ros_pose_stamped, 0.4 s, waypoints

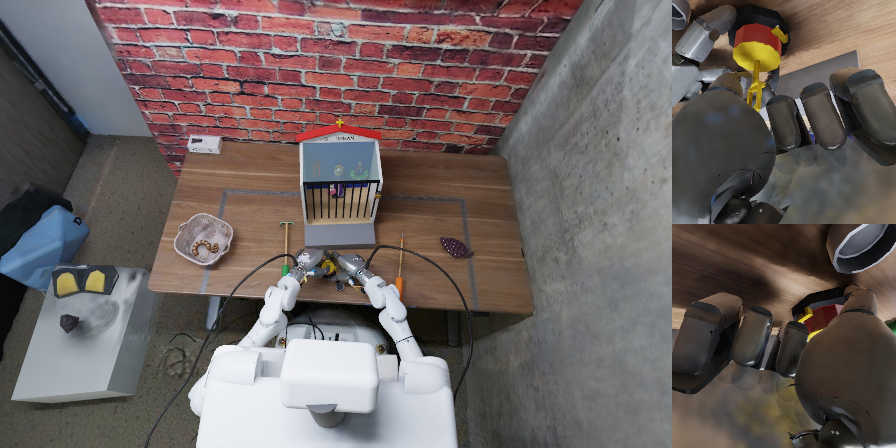R 448 18 9, 1 60 -80, -100 1 -1, 63, tips -27 -120 251, -26 -197 251, -3 -137 150, 18 -140 143, 34 -152 127. L 451 31 64, 14 -48 -87, 98 22 3, 9, tips -40 157 233, -41 173 233, -19 146 142, 0 151 132, 19 159 122. Camera -95 -1 1457, 46 1 -89, 6 -100 2
right_pose: {position: {x: 0.4479, y: 0.0183, z: 0.0085}, orientation: {x: -0.669, y: 0.671, z: 0.222, w: 0.228}}
right_gripper: {position: 0.0634}
right_thumb: {thumb_x: -0.0274, thumb_y: -0.1201, thumb_z: 0.2508}
right_index: {index_x: -0.0259, index_y: -0.1974, index_z: 0.2513}
right_middle: {middle_x: -0.0034, middle_y: -0.1370, middle_z: 0.1497}
right_ring: {ring_x: 0.0183, ring_y: -0.1403, ring_z: 0.1429}
right_little: {little_x: 0.0341, little_y: -0.1517, little_z: 0.1268}
left_pose: {position: {x: 0.4512, y: 0.0311, z: 0.0638}, orientation: {x: 0.607, y: 0.752, z: -0.147, w: 0.209}}
left_gripper: {position: 0.0091}
left_thumb: {thumb_x: -0.0403, thumb_y: 0.1567, thumb_z: 0.2325}
left_index: {index_x: -0.0409, index_y: 0.1731, index_z: 0.2333}
left_middle: {middle_x: -0.0190, middle_y: 0.1457, middle_z: 0.1419}
left_ring: {ring_x: -0.0002, ring_y: 0.1506, ring_z: 0.1317}
left_little: {little_x: 0.0189, little_y: 0.1590, little_z: 0.1225}

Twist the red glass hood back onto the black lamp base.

right_pose: {position: {x: 0.4477, y: 0.0184, z: 0.0085}, orientation: {x: -0.669, y: 0.672, z: 0.222, w: 0.228}}
right_gripper: {position: 0.0548}
right_thumb: {thumb_x: -0.0278, thumb_y: -0.1192, thumb_z: 0.2508}
right_index: {index_x: -0.0260, index_y: -0.1976, index_z: 0.2513}
right_middle: {middle_x: -0.0034, middle_y: -0.1369, middle_z: 0.1498}
left_pose: {position: {x: 0.4512, y: 0.0321, z: 0.0648}, orientation: {x: 0.713, y: 0.654, z: -0.171, w: 0.186}}
left_gripper: {position: 0.0000}
left_thumb: {thumb_x: -0.0403, thumb_y: 0.1562, thumb_z: 0.2328}
left_index: {index_x: -0.0407, index_y: 0.1727, index_z: 0.2331}
